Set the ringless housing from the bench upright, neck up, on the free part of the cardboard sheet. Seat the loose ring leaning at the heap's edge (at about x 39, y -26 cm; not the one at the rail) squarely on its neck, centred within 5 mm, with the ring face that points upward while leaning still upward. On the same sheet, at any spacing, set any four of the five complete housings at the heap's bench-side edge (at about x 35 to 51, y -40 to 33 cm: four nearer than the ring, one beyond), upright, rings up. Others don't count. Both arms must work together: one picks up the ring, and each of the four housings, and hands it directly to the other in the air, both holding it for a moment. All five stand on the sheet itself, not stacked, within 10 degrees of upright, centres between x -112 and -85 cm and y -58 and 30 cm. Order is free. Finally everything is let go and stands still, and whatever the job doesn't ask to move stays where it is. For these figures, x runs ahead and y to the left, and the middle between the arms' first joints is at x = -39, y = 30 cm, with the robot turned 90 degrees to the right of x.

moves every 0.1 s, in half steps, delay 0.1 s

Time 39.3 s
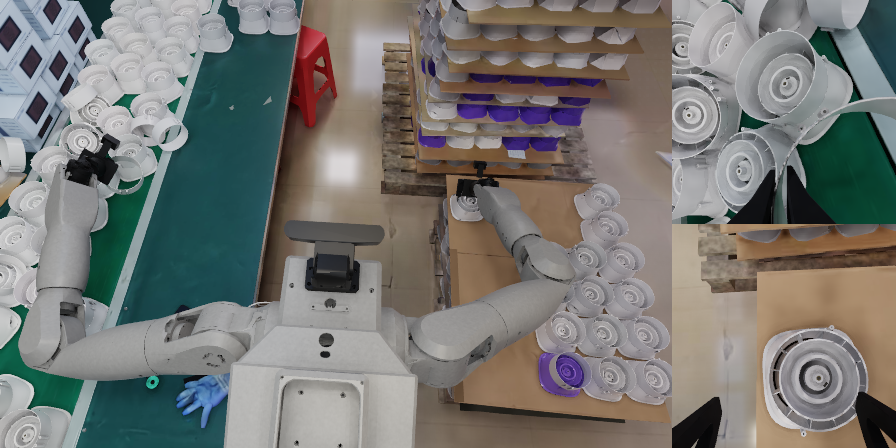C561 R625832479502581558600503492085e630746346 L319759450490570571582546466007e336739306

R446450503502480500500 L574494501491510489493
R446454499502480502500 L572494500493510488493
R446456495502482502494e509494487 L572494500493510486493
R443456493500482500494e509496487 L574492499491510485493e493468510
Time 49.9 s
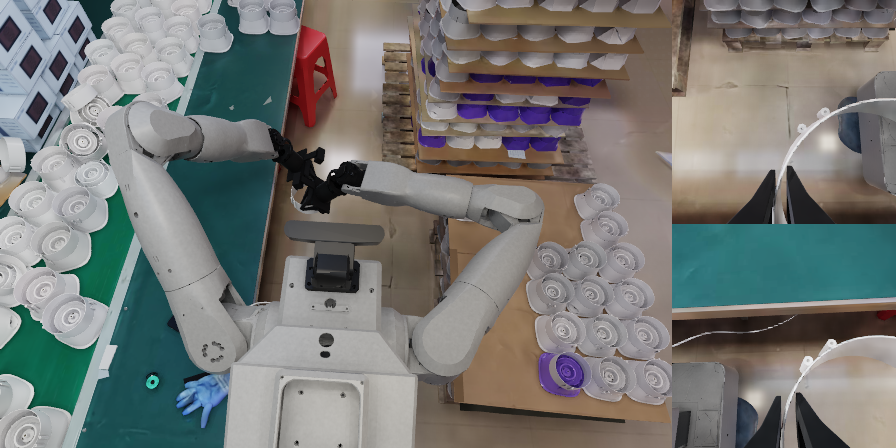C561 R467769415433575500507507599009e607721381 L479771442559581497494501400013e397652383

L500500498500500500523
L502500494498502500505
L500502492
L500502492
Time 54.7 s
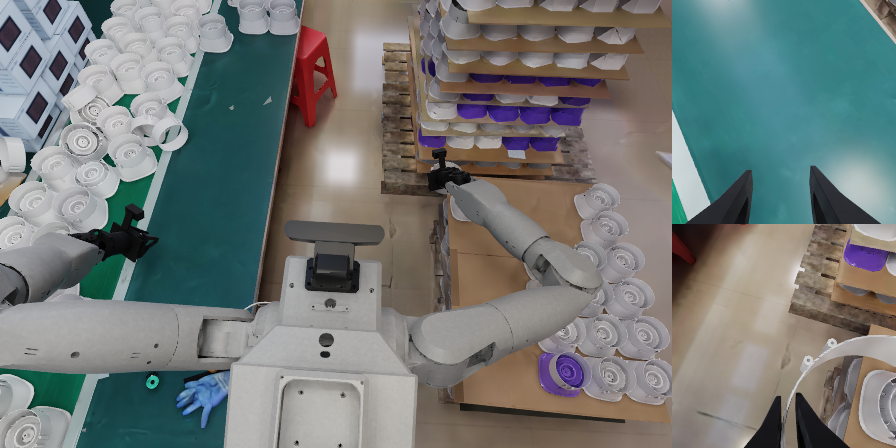C561 R585803473484572567597501523009e637737340 L362757380532576557586502449035e365632283

R557518541502518500491e485526513 L461502448500484500500
R554522539502518502491e483530513 L463500450502484498500
R554536533500520500491 L461502446500482498500
R556544529498520500491 L461502446500482500500
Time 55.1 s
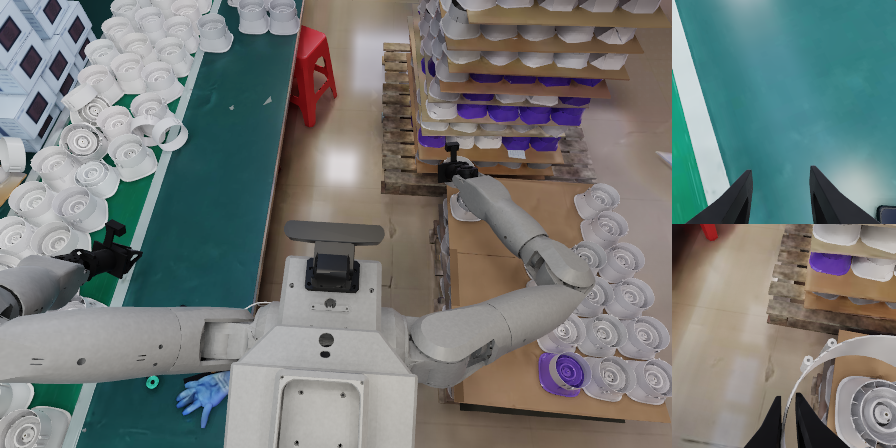C561 R597806481494571570600500509009e635740343 L353758369524576560592501462035e368631276

R550544527500518502491 L461500446500484500500
R550542527502518502491 L463502444500484500500
R552544525500520500491 L465502444500484500500
R549550519500518500491 L467502444500484498500
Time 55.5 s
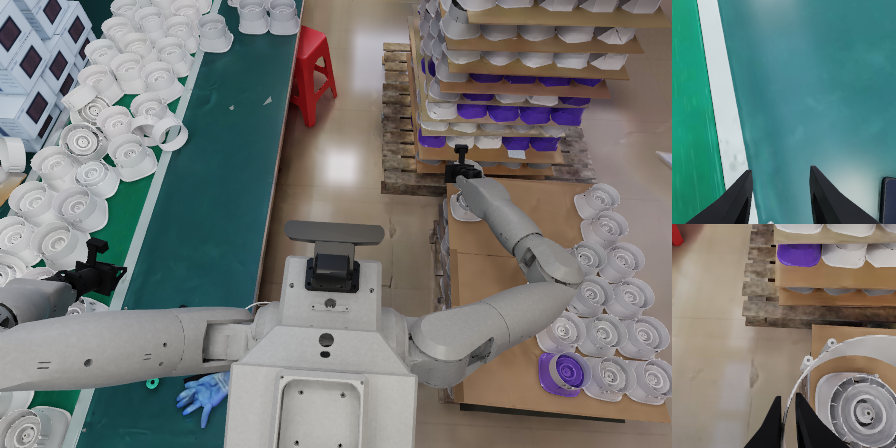C561 R609815486503571570600500496009e631744346 L345760357516577562596501474035e372630271

R543554515500514500491 L464502442502482498500
R543558511500512502491 L462502442502482500500
R540562506500514502491e476540507 L466502442500484500500
R538564502500514500491e474542506 L467502444500484500500
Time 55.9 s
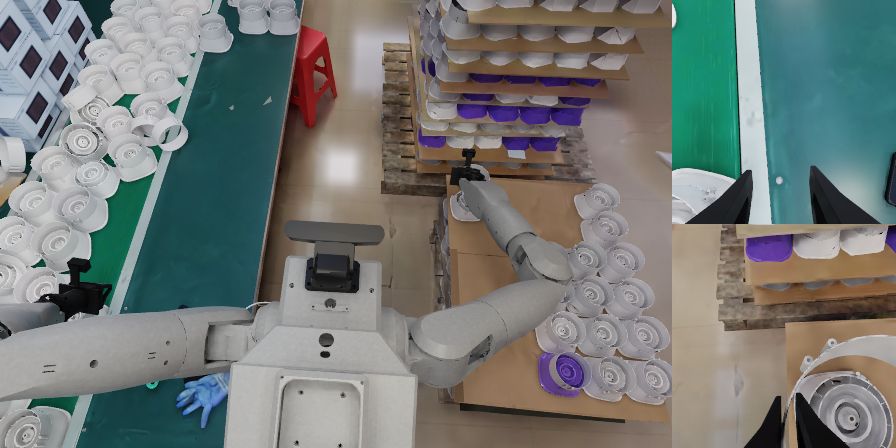C561 R618824489510571570599501486009e627749348 L337761345508576564599501487035e375629266

R532574496500512500491 L467502444502484500500
R524568495498510500491 L469504446502486498500
R518550497498508500491 L473502456500488498500
R512534499 L480502465500490500500
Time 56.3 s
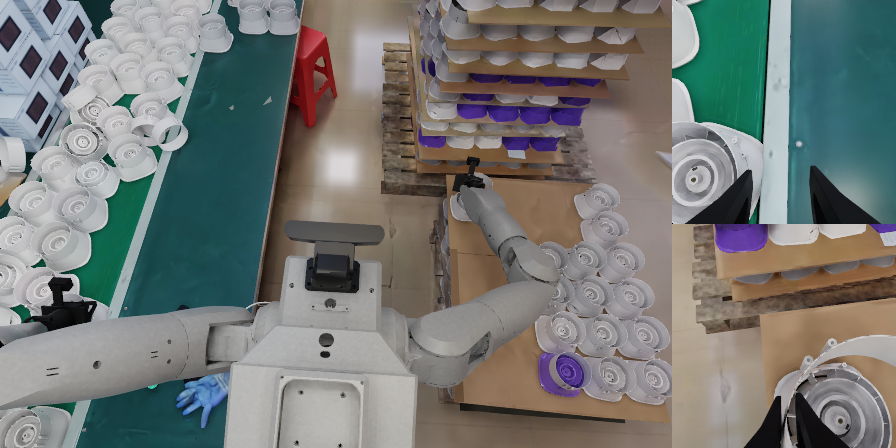C561 R624837487516571568598499478009e623755349 L329762334500576565600501499035e377629263

R510522501502504502491 L486500471500492500500
R510516503 L490502475502494498500
R508514502500504500491 L493500484
R502508502 L495500490500498500500
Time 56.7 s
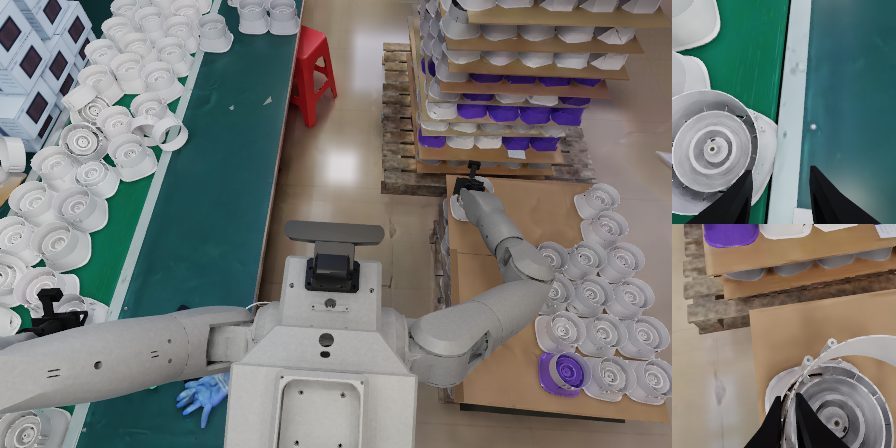C561 R627840488517571569597499476009e622757350 L326763328496576565600501505035e378630261

R496504500 L497500490500498500500
L497500488500498498500
L497500486500496498500e500496508
L495500488e500496508
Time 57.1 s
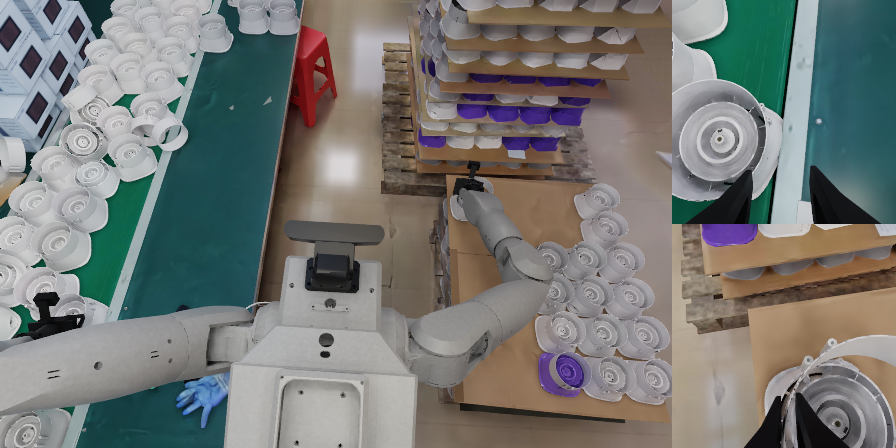C561 R626840488517571568597499476009e621757351 L325763327494576565600501508035e378630261

L499502488500498498500
L502502492
L504500498
L506500500
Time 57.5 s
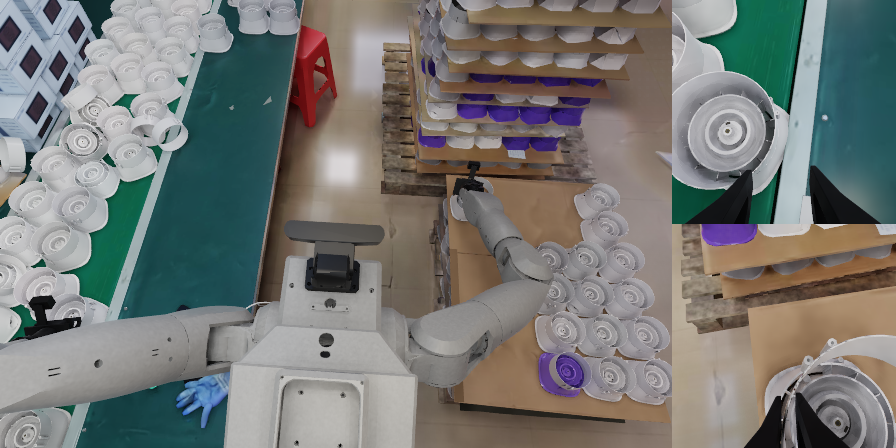C561 R626840488517571568597500476009e621757351 L324763325493576565600501510035e378629261

L506500502
L506500502
L506500502
L506500500
L506500500
L504500502
L504500502
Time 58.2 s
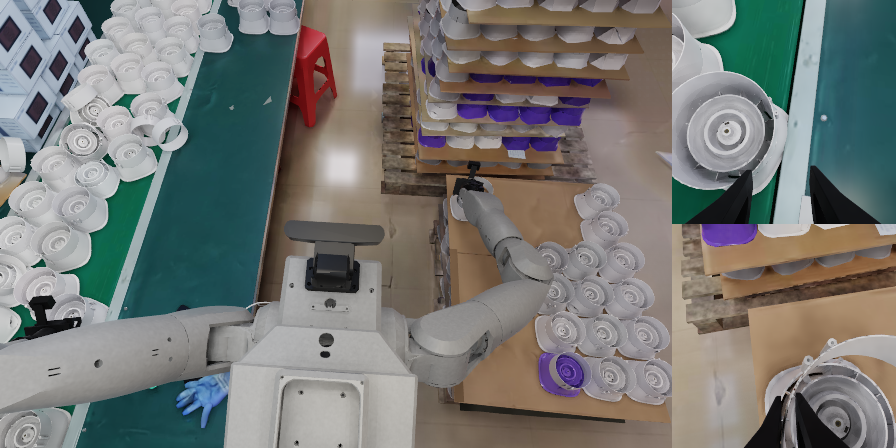C561 R626840488517571568597500476009e621757351 L324763325493576565600501509035e378629261

L504500500
L504500500
L504500502
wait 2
R496520502
R494536504500500502491
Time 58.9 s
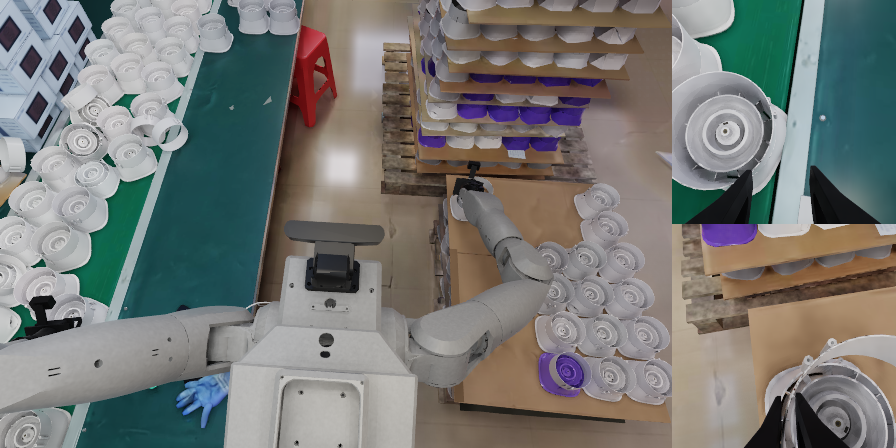C561 R627841488518570569597500475009e620758351 L324763325494576565600500509035e378629261

R492534502
R488530501
R494526502
R500524502498500500491
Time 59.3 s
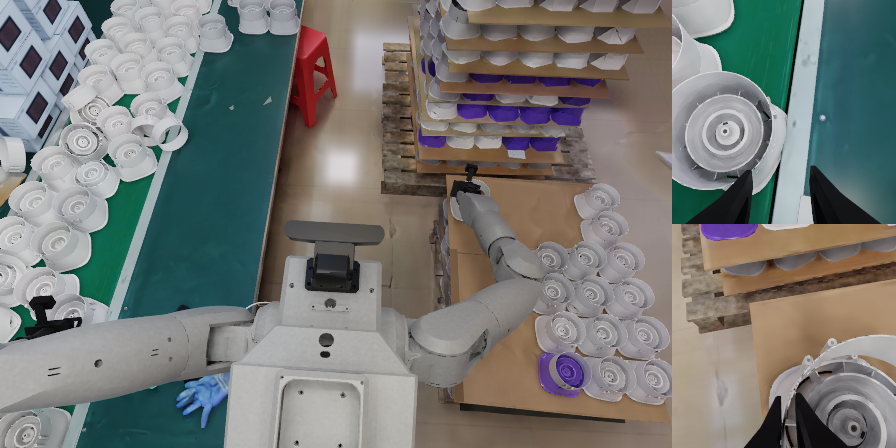C561 R625847489517571569597501475009e617761353 L324763325494576565600500509035e378629261

R498516500
R498514498
R500516498
R502518498
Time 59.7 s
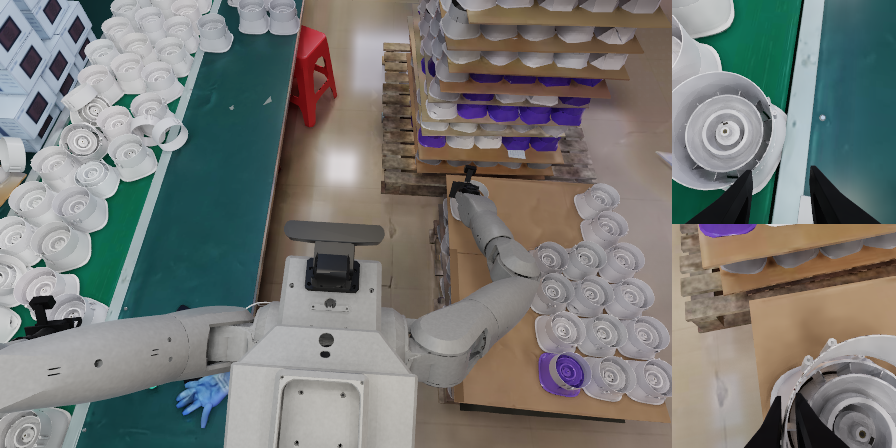C561 R625849489516571568597502475009e615762354 L324763325494576565600500509035e378629261

R500514498
R498512498
R498514500
R500510500
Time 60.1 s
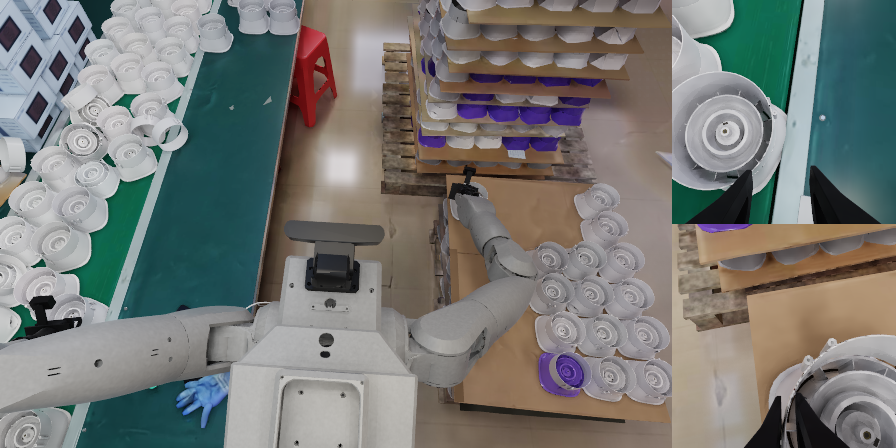C561 R625851489517571568597502475009e614763354 L324763325494576565600500509035e378629261

R500508498
hold
hold
hold
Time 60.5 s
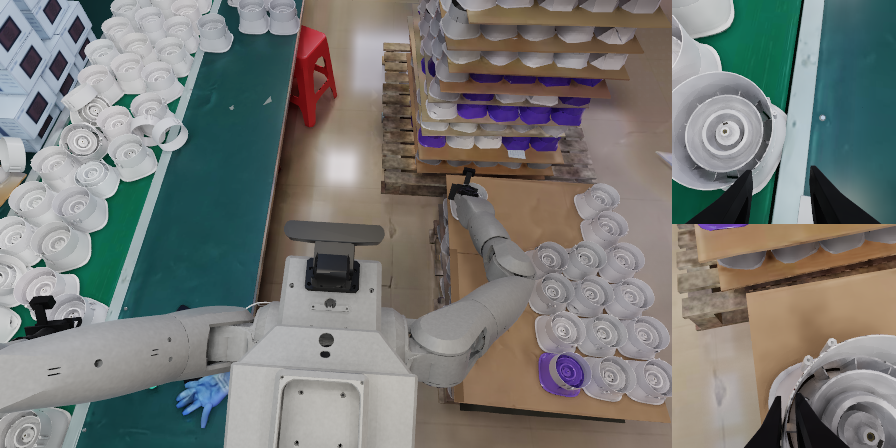C561 R625852489516571568597501475009e614763355 L324763325494576565600500509035e378629261

hold
R502498498
R502496496
R504496496
hold
R506500496
R506500496
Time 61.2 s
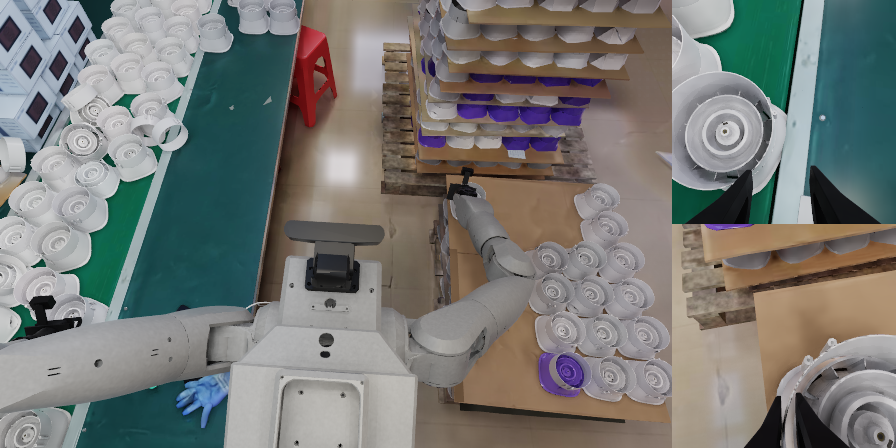C561 R623852489515571568597502476009e614763355 L324763325494576565600500509035e378629261

R506500498
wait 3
R504500498
R506500496
R508500496
R510500495
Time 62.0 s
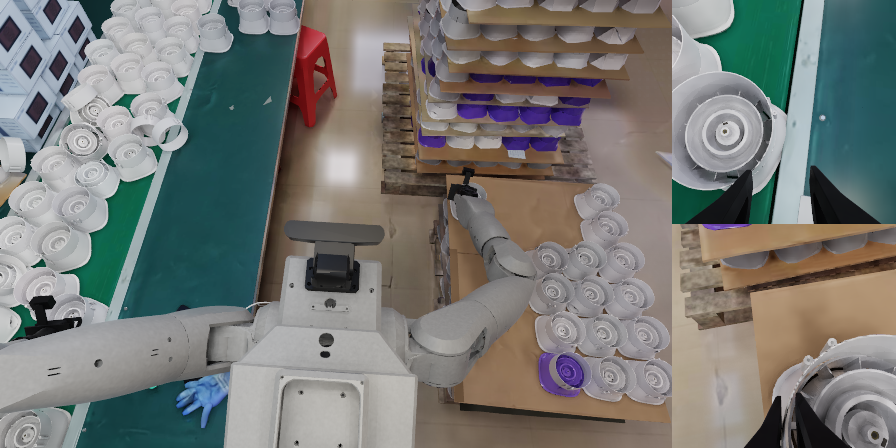C561 R625852489516571568597501476009e614763354 L324763325494576565600500509035e378629261

R506500498
hold
hold
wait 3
R502500498500500500527 L493520522
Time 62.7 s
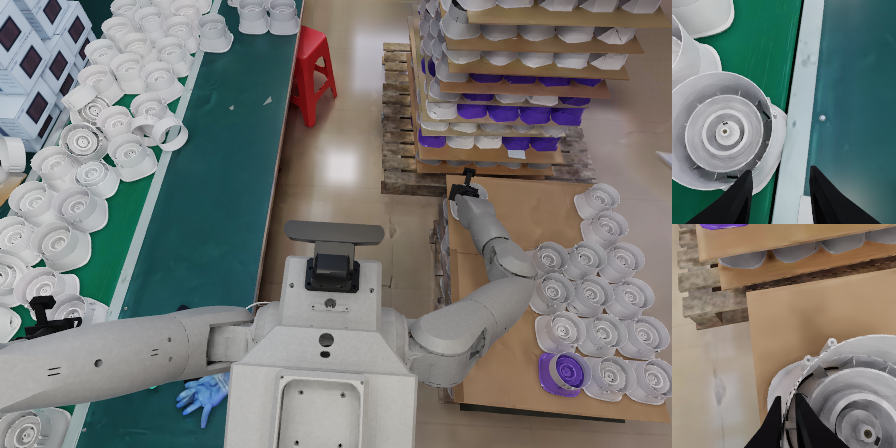C561 R625852489516571568597501476009e614763354 L324763325494576565600500509035e376630262

R502500498500500500527 L487538545
R502500498500500500522 L493536543
R500500500500500500505 L496542538
L486546539
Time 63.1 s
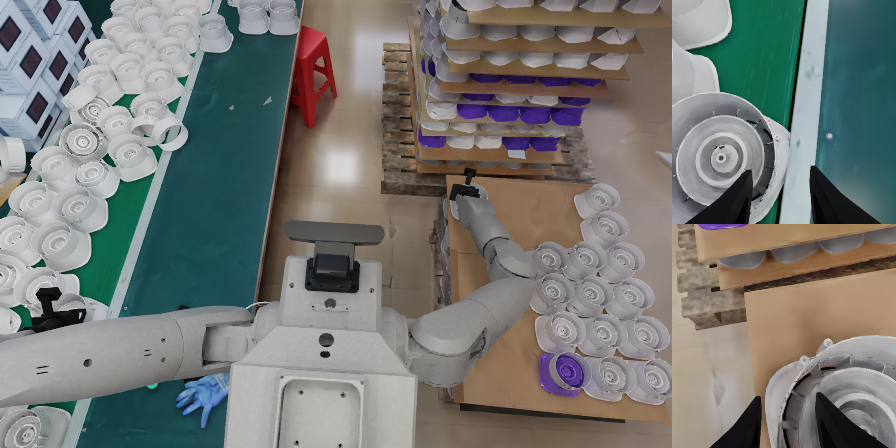C561 R626852488516571568597501476034e615763354 L323769333494575565600500508035e370634265

L484542541e452528537
R498472498 L500548532e454528539
R498442496 L499552514
R504446498 L498540506
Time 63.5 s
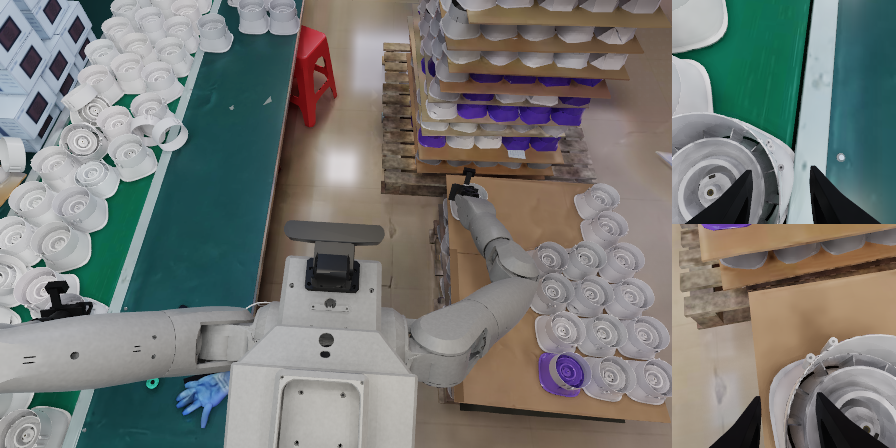C561 R623849487515572568597501477035e617761352 L321777339494576565600500509035e363639270

R509444481 L498522504
R502444462 L500514502e489502523
R491446450 L496510500e492498529
R501462454 L498508496498500502465
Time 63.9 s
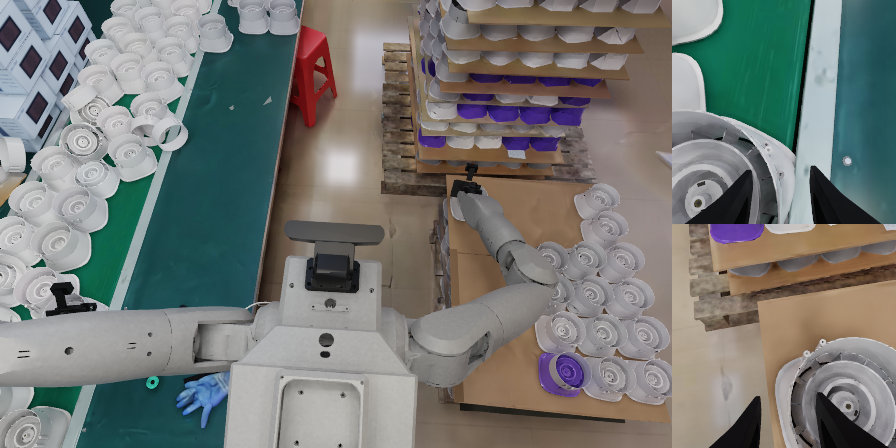C561 R622837483515571569597502477035e625756346 L320780340494576565600500509035e360641273

R504472460 L502506500498500500465
R501486478e515498475 L500502500500500500479
R498494492e503506488 L500502500500500500492
R502504498 L500502500500500500492
